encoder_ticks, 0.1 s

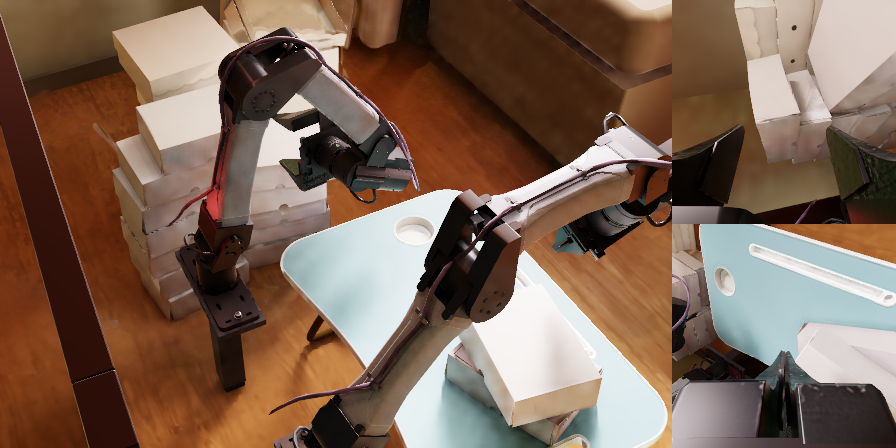R joints 4 129 132 -81 -30 -1, 433 -96 445, 15 52 -84, 19 -85 -49, 0. L joints 0 104 53 -64 -78 -26, 200 374 391, -10 98 -18, 1 -18 -98, 86. Camera -263 -744 1341, 32 64 -69, 89 -45 0
2090,3515,3555,1125,1706,2033,0,2052,3233,2647,1315,1160,1750,86

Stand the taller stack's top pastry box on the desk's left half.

2090,3515,3555,1125,1706,2033,0,2066,3210,2625,1365,1157,1802,87
